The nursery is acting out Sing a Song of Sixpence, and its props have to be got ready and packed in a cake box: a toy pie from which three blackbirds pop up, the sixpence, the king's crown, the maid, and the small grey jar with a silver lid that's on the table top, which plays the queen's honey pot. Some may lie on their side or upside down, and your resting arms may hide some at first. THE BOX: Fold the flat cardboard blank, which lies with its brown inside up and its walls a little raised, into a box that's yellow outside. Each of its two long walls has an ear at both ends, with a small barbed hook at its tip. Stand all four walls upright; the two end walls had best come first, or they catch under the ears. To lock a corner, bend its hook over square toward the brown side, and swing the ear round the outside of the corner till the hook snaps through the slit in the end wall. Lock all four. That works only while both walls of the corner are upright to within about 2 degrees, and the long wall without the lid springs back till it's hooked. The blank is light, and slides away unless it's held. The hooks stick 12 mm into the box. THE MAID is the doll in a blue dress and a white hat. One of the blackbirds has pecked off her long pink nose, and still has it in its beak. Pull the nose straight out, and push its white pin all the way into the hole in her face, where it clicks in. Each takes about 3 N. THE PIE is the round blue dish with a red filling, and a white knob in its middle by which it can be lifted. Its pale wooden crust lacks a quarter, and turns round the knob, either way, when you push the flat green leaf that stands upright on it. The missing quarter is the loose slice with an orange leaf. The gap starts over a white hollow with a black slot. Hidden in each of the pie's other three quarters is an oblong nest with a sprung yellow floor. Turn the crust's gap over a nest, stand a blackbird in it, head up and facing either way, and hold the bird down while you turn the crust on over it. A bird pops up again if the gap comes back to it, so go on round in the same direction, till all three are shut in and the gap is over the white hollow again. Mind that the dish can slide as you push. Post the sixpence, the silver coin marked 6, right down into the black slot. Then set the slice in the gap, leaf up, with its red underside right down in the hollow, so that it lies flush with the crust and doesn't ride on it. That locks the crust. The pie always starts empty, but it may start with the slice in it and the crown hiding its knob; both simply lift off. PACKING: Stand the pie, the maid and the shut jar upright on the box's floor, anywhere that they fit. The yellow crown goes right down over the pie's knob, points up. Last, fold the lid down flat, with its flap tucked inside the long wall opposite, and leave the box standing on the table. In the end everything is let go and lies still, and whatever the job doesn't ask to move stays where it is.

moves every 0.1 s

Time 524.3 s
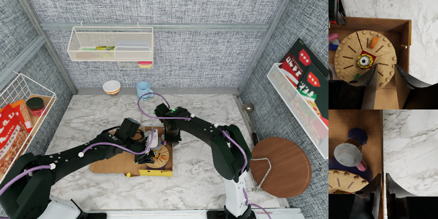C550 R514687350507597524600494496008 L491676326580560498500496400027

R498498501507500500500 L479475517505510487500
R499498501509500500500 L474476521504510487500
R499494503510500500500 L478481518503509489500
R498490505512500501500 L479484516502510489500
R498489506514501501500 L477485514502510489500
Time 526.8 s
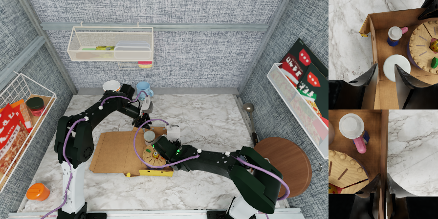C550 R514689344506567574600492499008 L486670369583555489487500401027

R498486509508503502500 L537503519502492512500
R498487509507503502500 L533503514502493511500
R498487508507503502500 L530502511502494510500
R498487508507503502500 L523499512502494509500
R498487508507503502500 L519498513502494507500
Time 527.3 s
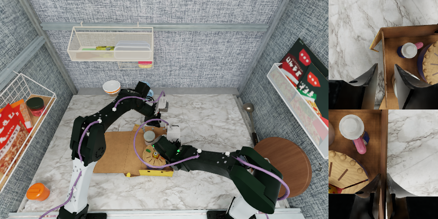C550 R514689344506567574600492499008 L499673373576565494492500400027

R498487508507503502500 L517498509501495507500
R498487508507503502500 L513499503500496506500
R498488508507503502500 L511498502500496506500
R498490506505502502500 L509497501500497505500
R497494504503501502500 L508496502501497504500
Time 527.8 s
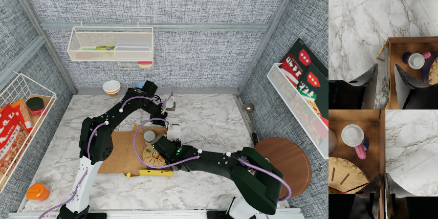C550 R514686346508563578600492496008 L504675376572569497496500400027

R497497502 L508496502501498504500
R497498501 L508496501501498504500
R497498501 L507495501501498503500
R496499500 L504496499
R496499500 L502495499
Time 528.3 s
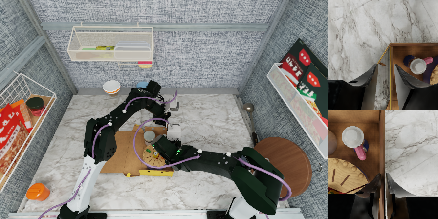C550 R514686346508562578600493496008 L507675376570571498497500400027

R496499500 L501494500
R497499500 L501494500
R496499501 L501493500
R497499500 L501494500
R497499500 L501493500
R497499500 L501493500
R497499500 L501493500
R497499500 L501493500
R497499500 L502493500
R497499500 L502493500
R497500500 L502493500
R497500500 L501493500
R498500500 L501493500
R497500500 L502494500
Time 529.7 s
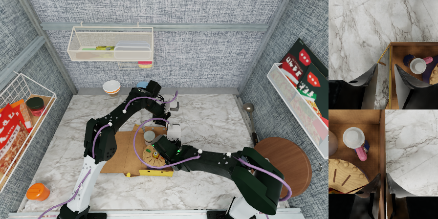C550 R514685346508562578600493496008 L507675376570572498498499400027

R498500500 L502494500
R498500500 L502493500
R498500500 L502493500
R498500500 L502493500
R498500500 L502494500
R498500500 L502495500
R498500499 L501495500
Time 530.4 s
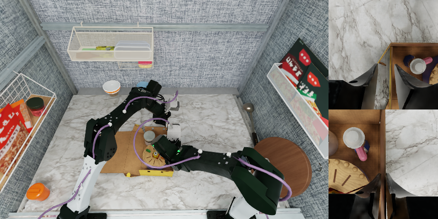C550 R514685346508562578600493496008 L507675376570572498498500400027

R498500500 L501496500
R498500500 L500497500
R498500500 L500497500
R498500500 L500498500
R498500500 L500498500
R498500500 L500498500
R498500500 L500498500
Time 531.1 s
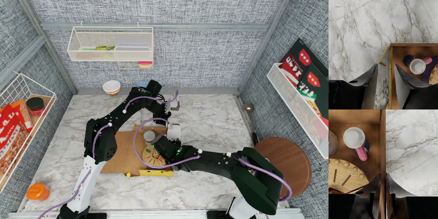C550 R514686346508562578600493496008 L507674376570572499498500400027

L500498500
L500498500
L500498500
R499500500500500501492 L500498500500500500522
R499500500500500501492 L500498500500500500522
L500498500500500500515
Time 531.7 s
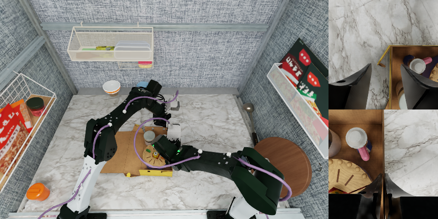C550 R513686346506562578600496495004 L507674376569572499498500400049

L500498500
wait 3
L502504500
L505510500
L507515500
L508520500
L505520500
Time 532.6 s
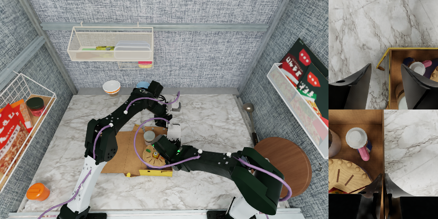C550 R513686346506562578600496495004 L509676375569572498498500400049

L504520501
L504518503
L504517503
L504517502
L504519501
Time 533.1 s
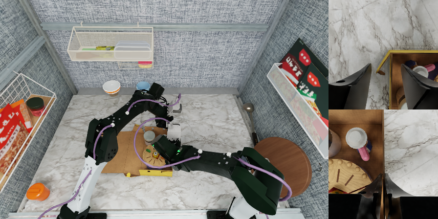C550 R513685346506562578600496495004 L510678376570572499498501400049

L503520500
L502521500
L502522501
L502520501
L501518501
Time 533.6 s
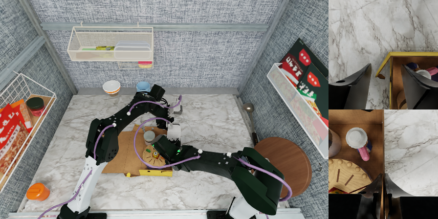C550 R513685346506562578600496495004 L511681376570572499498501400049

L501516500
L500514500
L500514500
L500514500
L500514500
L500514500
L500514500
L500513500
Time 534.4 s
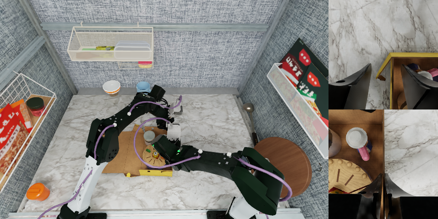C550 R513685346506562578600496496004 L511682376570572499498501400049

L499512499
L499510499
L499509499
L500507500
L500507500
L500507500
L500507500
L500507500
L500507500
L500507500
L500507500
L500507500
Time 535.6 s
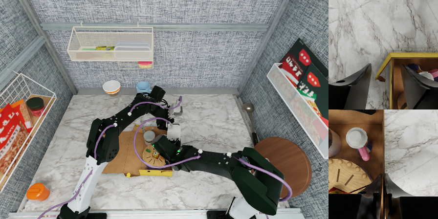C550 R513685346506562578600496496003 L511683376570572499498501400049

L500507499
L500506499
L500505499
L500503500
L499503500
L499503500
L499503500
L499503500
L499503500
L499503500
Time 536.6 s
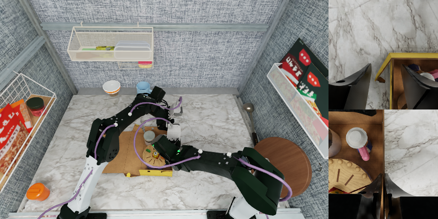C550 R513685346506562578600496496003 L511683376570572499498501400049

L499504499500501500460
L499504498500501500460
L499504496500500500463
L499503500502500500487
L498501502503499500494
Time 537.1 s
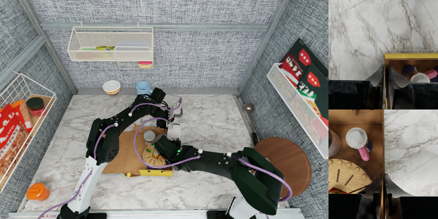C550 R513685346506562578600496496004 L512684374570571496497498400006

L498502501503499501494
L498502500502499501494
L498502499
L498502498
L498503497
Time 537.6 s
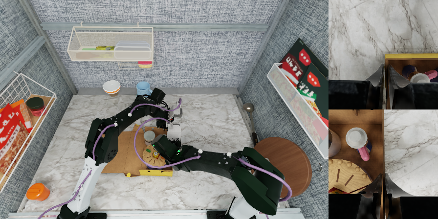C550 R513685346506562578600496496004 L512684374571571497497499400006

L498503497
L498503498
L498503497
L498503497
L498503497
L498503497
L498503498
L498503498
L498503497
L498503497
L498503498
L498503498
L498503498
L498502498501500502523
L498501498501500502523
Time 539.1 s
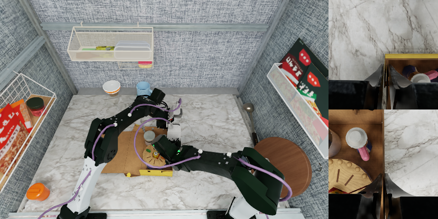C550 R513685346506562578600496496004 L511685373570571498498499400017

L496496497501500502520
L496485499
L492475500
L489465500
L482458501501498499500
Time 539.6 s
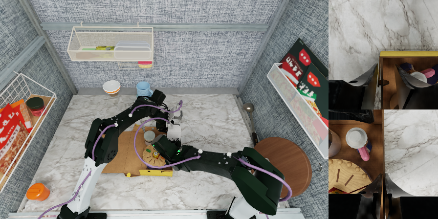C550 R513685346506562578600496496004 L510686371568573496498497400027

L476451504502496498500
L464455503500490497500
L453458503498485497500
L454465502497484497500
L456469505497483496500
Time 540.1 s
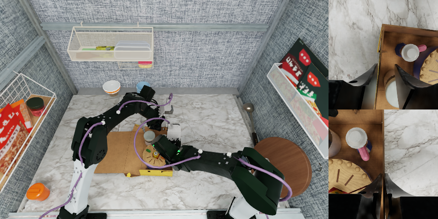C550 R513685346506562578600496496004 L497679372567574502511492401027

L458475506497482496500
L461478504497483496500
L460476504498482496500
L456476503497481497500
L459477503497482497500
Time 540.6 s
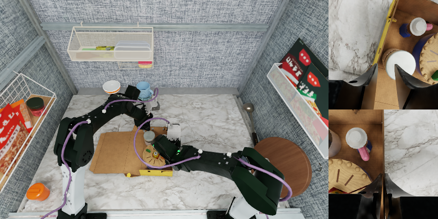C550 R513685346506562579600495496004 L481678371566574510532484407028

L458478505498481497500
L457479503498481497500
L462480502499483497500
L461480501499482497500
L459481500499481497500
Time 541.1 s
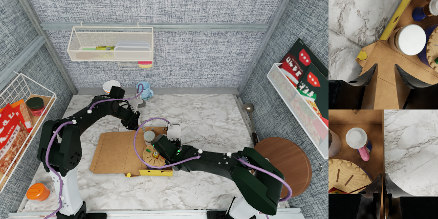C550 R513685346506562579600495496004 L466678370563575518552477418028

L464483499499483497500
L461485498499482497500
L460487497500481496500
L465488496500483497500
L463488495500482497500
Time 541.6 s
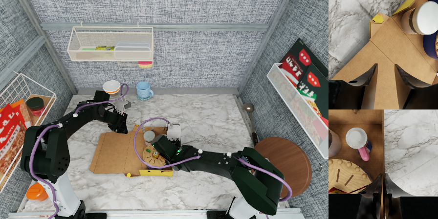C550 R513685346506562579600495496004 L451679367559576526568470434028

L462488496500481497500
L466490495500483497500
L465492492500482497500
L463494491500481497500
L467495491500484497500
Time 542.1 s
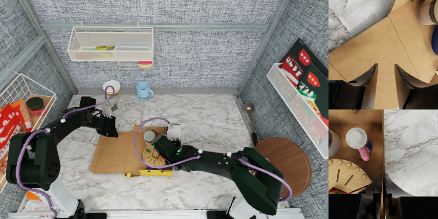C550 R513685346506562579600495496004 L439682361554577533580464453028

L465495490500482497500
L465497490501482497500
L468497489501483498500
L466497489501483498500
L467497492501483498500
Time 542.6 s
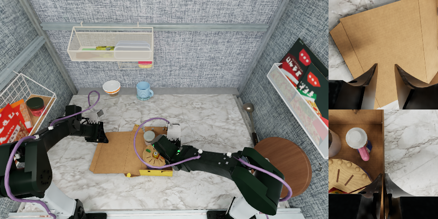C550 R513685346506562579600495496004 L426685355548578540587460473028

L468498491501484498500
L477496495501488499500
L481494497502490499500
L483493498503492500500
L483494496503492499500
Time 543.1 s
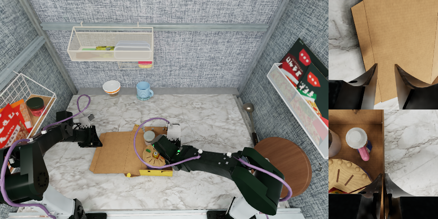C550 R513685346506562579600495496004 L419688351544579543589457488028

L482493497503492500500
L484493498503493500500
L487492499503494500500
L488492499503495500500
L488493499503495500500
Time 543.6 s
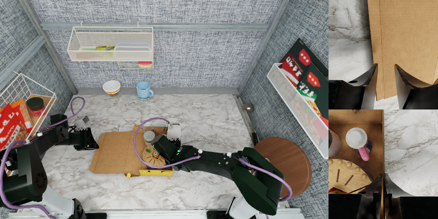C550 R513685346506562579600495496004 L415689349541579545590456495028

L488493499503495500500
L490492500503496501500
L493491501504497501500
L495490503504498501500
L495490503504499501500
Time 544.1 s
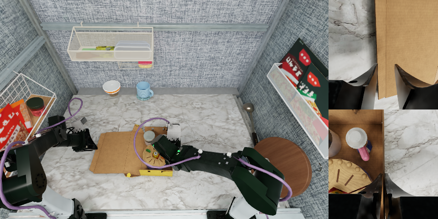C550 R513685346506562579600495496004 L413690348540579546590456498028

L495490503504499501500
L495490503504499501500
L495490503504499501500
L495490503504499501500
L495490503504499501500
L495490503504499501500
L495490503504499501500
L496491503503499501500
L498493502
L499497502
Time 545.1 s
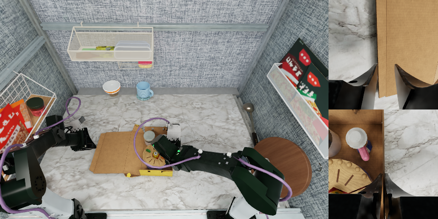C550 R513685346506562579600495496004 L412688348539579548590457498028

L500498501
L500498501
L500498501
L500498501
L500498501
L500498501
L499498501
L499498501
L500499501
L500498501
L500498501
L499498501
L499499501
L500499501
L500499501
L500498501
L502503501501500500522
L504508501501500500522
L505513501501500500515
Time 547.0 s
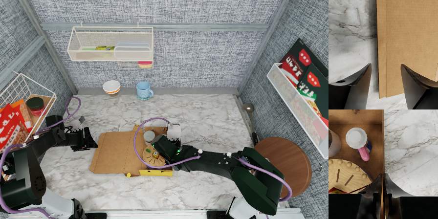C550 R513685346506562579600495496004 L412688348538578549590457498049

L506518500
L506515500
L507515501
L507516501499500501500
L508518499
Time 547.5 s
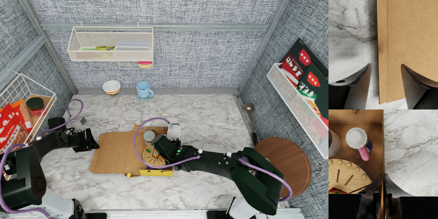C550 R513685346506562579600495496004 L413691349538578551590458498049

L506516498
L505517499
L505517499
L507520498
L508520497
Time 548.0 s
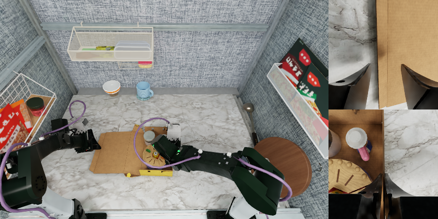C550 R513685346506562579600495496004 L414693349537578551591458498049

L506517497
L504514498
L503512498
L504512497
L504512496
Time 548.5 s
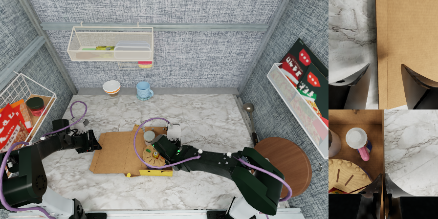C550 R513685346506562579600495496004 L414694349537578551591458498049

L504512496497501500500
L504512496497501500500
L504512496497501500500
L504512496497501500500
L504512496497501499500
L504511496
L503509497
L503507497
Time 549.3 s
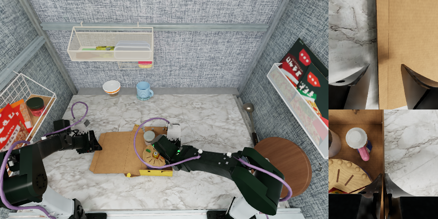C550 R513685346506562579600495496004 L415695349537578550591458498049

L503507497
L503507497
L503507497
L503507497
L503507497
L502505498
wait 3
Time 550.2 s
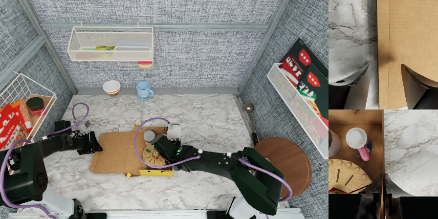C550 R513685346506562579600496496004 L415697348537579549591458499049

L501501500500500500460
L501501500500500500460
L501500500500500500462
L505499498500501498487
L504499498500501498492
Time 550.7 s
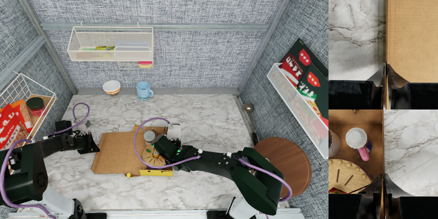C550 R513685346507562579600495495004 L416697349537578550591458498003

hold
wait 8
L502496499500500508497
L504493499500500515497
L503490499500500522497
L503487500500499525497
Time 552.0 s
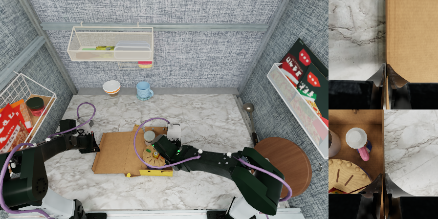C550 R513685346507562579600495495004 L416696349527583549596471497003

L503486500500499525497
L503486500501498525497
L503486500501498526497
L504485500501498526497
L503484500502498526497
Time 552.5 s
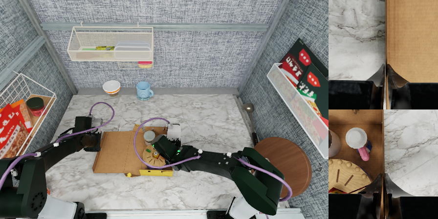C550 R513685346507562579600495495004 L418693349499587550600503497003

L503483500502498525497
L504482500502498525497
L504481500502498525497
L504480501502498526497
L503482501501498526497
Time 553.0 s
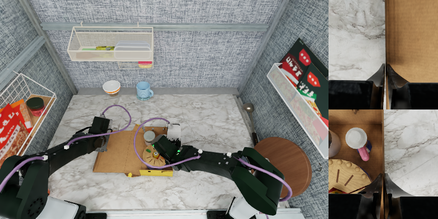C550 R513685346507562578600495495004 L420690348472581551594534497003

L503485501501498525497
L502487501501498523497
L501488501501498521497
L502489501501498519497
L502490501501499517497
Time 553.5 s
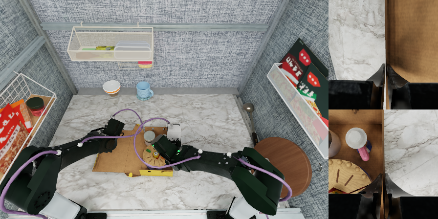C550 R513685346507562578600495495004 L421688348453572552582556497003

L501491501501499515497
L501491501501499512497
L501490501501499510497
L500490501500499501497
L499489501500499493497
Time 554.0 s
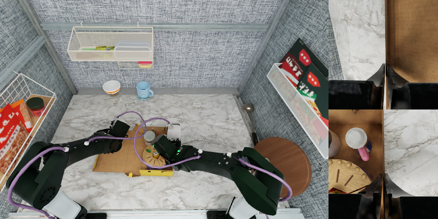C550 R513685346507562578600495495004 L421689348447567552578563497003

L498488501500499486497
L499487501500500480497
L500486501500501479497
L501487501500501479497
L502488501500501481497
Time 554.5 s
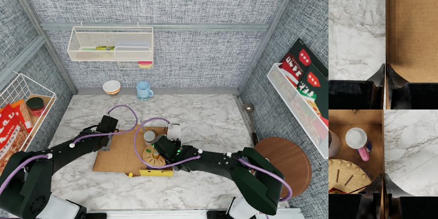C550 R513685346507562578600495495004 L420687348465579550591542498003

L503487501500501483497
L505484501501501488497
L507480501501501492497
L510475501501501498497
L512470502502500503497
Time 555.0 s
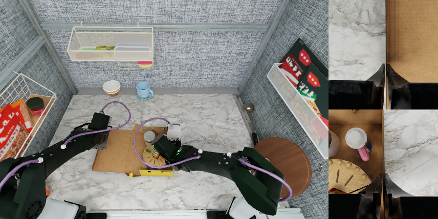C550 R513685346507562578600495495004 L420685348474583549595532498003

L513467501502500506497
L515466501502500508497
L515467501502500508497
L516468501502500508497
L516470501502500508497
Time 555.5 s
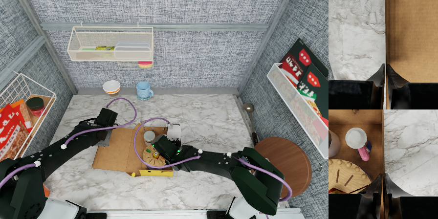C550 R513685346507562578600495495004 L424675348465579550591542497003

L516472501502500508497
L512479501502500506497
L509486501501500503497
L506490502
L507492502
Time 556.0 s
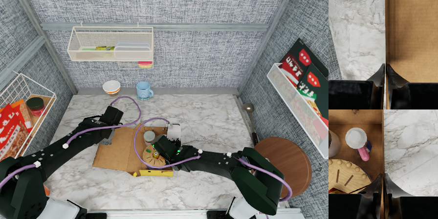C550 R513685346507562578600495495004 L426671348461577551588547497003

L507492502
L506493502
L506493502
L506493502
L506493502
L506493502
L506494502
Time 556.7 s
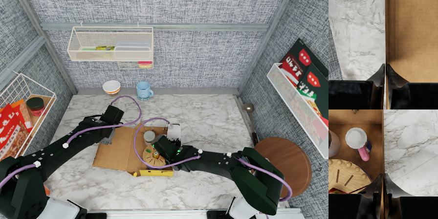C550 R513685346507562578600495495004 L427670348461577550588547497003

L505496502
L503498502
L503499502
L503499502
L503499502
L503499502
L503499502
L503499502
L503499502
L502499502
L502500502
L502499502
L502499502
L502499502
L502500502
L502500502
L501500502
L501500502
L501500502
L501499502502500500527
